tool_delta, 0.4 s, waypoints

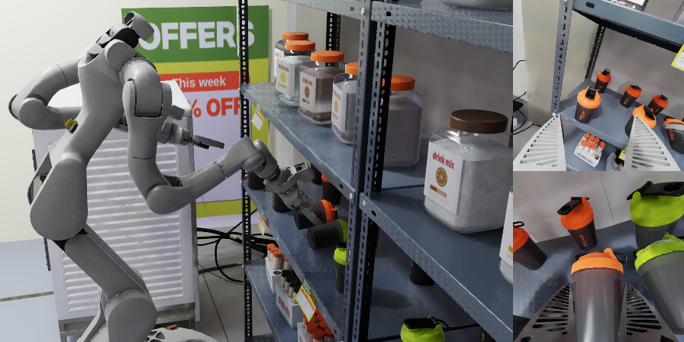R 195 805 1782, 60 73 33, 18 27 -94, 85. L -155 655 2061, 85 40 35, 48 -29 -83, 118. Camera 862, 0 34 94, 100 0 0

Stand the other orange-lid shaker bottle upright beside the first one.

R513479474516540481496
